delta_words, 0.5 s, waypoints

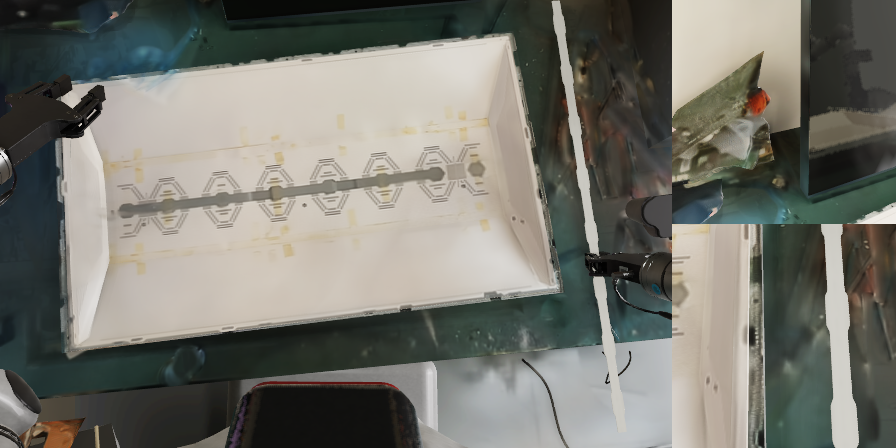R 389 832 95, -9 97 25, 99 7 10, 13. L -297 628 267, 31 60 74, 94 -9 -33, 37. Camera 897, 0 98 17, 100 0 0

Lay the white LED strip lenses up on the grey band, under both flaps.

R left 88 up 92 near 43 tipaway 15 cw 2 tipleft 29 close 13 L right 87 up 53 near 11 tipnear 10 cw 17 tipright 10 close 1
